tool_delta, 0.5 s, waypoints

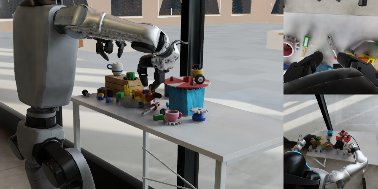R 28 271 1299, -14 98 15, -62 -20 76, 27, tips -25 61 125, -25 94 118, -53 38 50. L -104 203 1497, 30 84 -45, 94 -17 30, 36, tips 22 60 122, 25 101 125, 50 39 48. Camera 372, 0 22 97, 100 -1 0

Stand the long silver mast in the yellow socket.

R507505556519488460505t500502500i500500500m500500500 L509485444494493513507t500502500i500499500
